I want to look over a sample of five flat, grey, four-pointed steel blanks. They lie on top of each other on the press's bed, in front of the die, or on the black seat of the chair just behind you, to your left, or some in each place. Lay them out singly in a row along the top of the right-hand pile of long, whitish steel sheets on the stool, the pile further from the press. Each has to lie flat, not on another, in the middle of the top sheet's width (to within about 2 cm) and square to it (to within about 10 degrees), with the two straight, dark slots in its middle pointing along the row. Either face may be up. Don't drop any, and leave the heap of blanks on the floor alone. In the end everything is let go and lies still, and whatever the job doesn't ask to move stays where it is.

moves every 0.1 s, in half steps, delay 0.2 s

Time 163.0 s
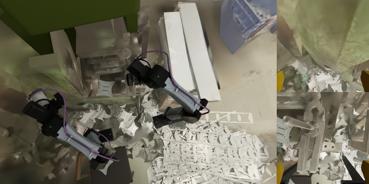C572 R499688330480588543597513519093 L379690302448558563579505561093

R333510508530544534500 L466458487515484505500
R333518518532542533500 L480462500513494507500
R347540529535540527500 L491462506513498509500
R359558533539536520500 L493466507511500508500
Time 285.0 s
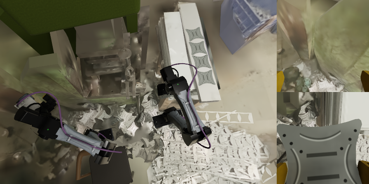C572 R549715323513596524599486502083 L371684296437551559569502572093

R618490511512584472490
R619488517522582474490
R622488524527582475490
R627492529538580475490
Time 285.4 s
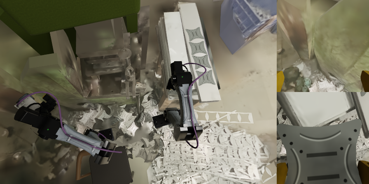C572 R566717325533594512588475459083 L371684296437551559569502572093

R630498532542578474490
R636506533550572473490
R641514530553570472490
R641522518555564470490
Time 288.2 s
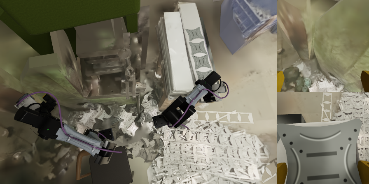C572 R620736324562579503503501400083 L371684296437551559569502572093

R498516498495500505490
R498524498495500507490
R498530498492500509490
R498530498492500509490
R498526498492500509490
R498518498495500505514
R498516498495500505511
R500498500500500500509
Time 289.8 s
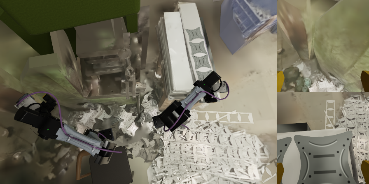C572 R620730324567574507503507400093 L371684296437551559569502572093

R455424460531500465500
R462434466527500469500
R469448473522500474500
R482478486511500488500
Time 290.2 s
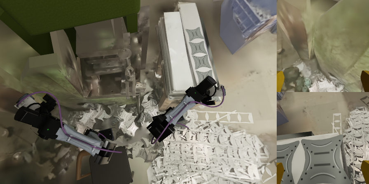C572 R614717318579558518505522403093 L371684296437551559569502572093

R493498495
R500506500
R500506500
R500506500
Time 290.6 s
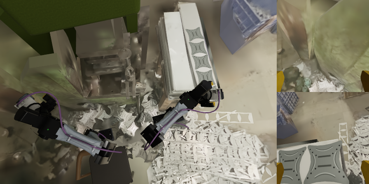C572 R611712315585549522508530405093 L371684296437551559569502572093

R500506500
R500506500
R500504500
hold
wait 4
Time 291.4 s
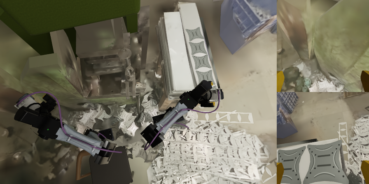C572 R611712315584549522508529405093 L371684296437551559569502572093

hold
hold
hold
hold
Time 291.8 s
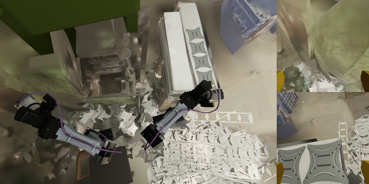C572 R611712315584549522508529405093 L371684296437551559569502572093

hold
hold
hold
hold
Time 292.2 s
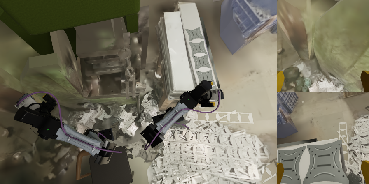C572 R611712315584549522508529405093 L371684296437551559569502572093

hold
hold
hold
hold
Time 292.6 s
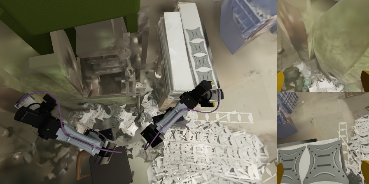C572 R611712315584549522508529405093 L371684296437551559569502572093

done
